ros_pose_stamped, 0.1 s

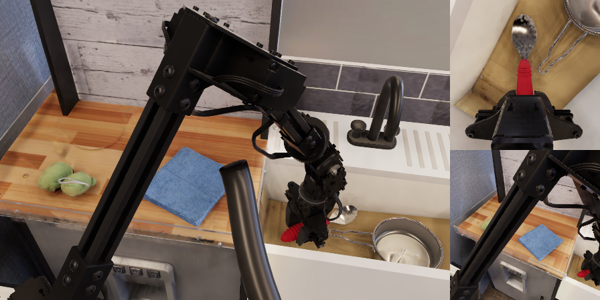R 278 -199 73, 8 7 -99, -83 -55 -11, 24. Camera -121 -158 618, 70 13 -70, 18 -98 0
pose: {position: {x: 0.2782, y: -0.1985, z: 0.0728}, orientation: {x: -0.880, y: 0.471, z: -0.021, w: 0.050}}
gripper: {position: 0.0243}

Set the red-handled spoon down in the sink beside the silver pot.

pose: {position: {x: 0.2784, y: -0.2006, z: 0.0623}, orientation: {x: -0.885, y: 0.462, z: -0.024, w: 0.048}}
gripper: {position: 0.0138}
